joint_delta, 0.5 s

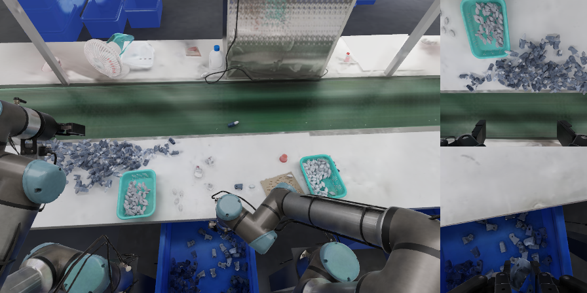R joints 136 -94 140 -136 -90 -124, 146 -45 49, 0 0 -100, -18 -98 0, 28. L joints 72 -125 111 -104 -82 -15, 381 440 428, 48 -1 -88, 2 100 -1, 87. Camera -93 -2 1047, 54 -4 -84, -5 -100 1

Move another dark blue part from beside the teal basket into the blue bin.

R506500502499501498473 L500500500500500500501
